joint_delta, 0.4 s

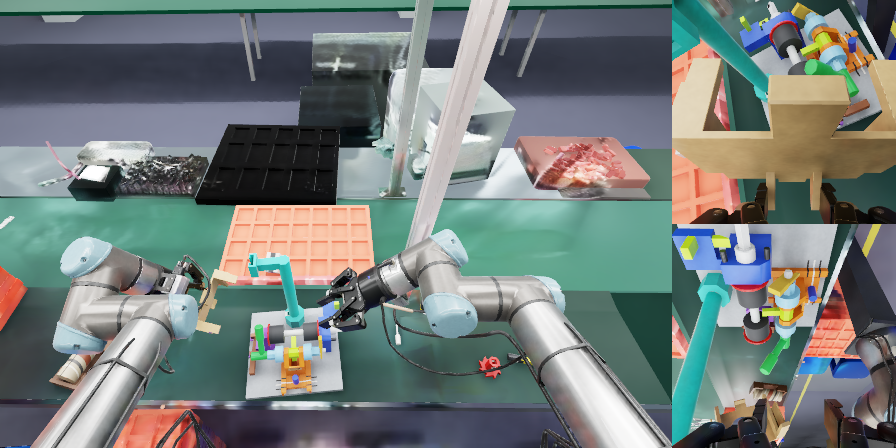R joints 94 -103 122 -100 -38 -100, 329 59 268, -14 78 -61, -99 -16 2, 50. L joints 95 -108 131 -128 -112 -74, 386 365 198, 26 -36 -89, -92 18 -34, 44. Camera -59 10 974, 68 4 -73, 5 -100 0

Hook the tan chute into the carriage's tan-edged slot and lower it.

R511497498491504518499 L480466526504472453459
